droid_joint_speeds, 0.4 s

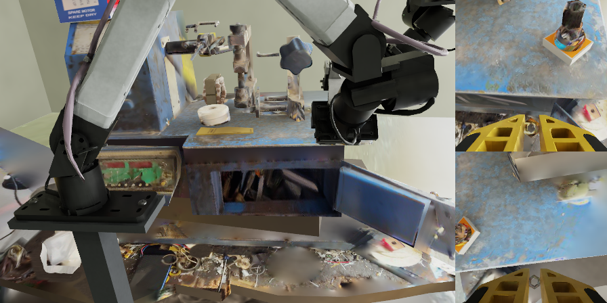R joints 6 124 92 -51 -42 -74, 418 -151 336, 2 68 -73, 99 -10 -6, 7. L joints -75 126 81 -37 -50 -75, 230 -59 290, 76 11 -64, 9 -99 -7, 9. Camera -409 4 545, 90 19 -40, 17 -98 -9

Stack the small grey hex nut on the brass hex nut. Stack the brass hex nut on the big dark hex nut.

[-0.05, 0.04, 0.15, -0.26, -0.03, -0.23, 0.98, 0.13, 0.19, 0.64, -0.45, 0.02, 0.00, 0.96]
